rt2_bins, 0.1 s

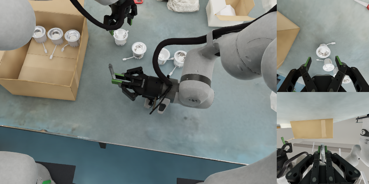R 379 61 129, 13 99 -5, -99 13 1, 15. L 642 80 92, -1 0 -100, 69 -72 -1, 86. Camera 0 0 850, 42 -3 -91, 10 -99 8

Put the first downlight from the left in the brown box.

0 128 128 128 128 128 128 255 128 128 126 128 128 128 0
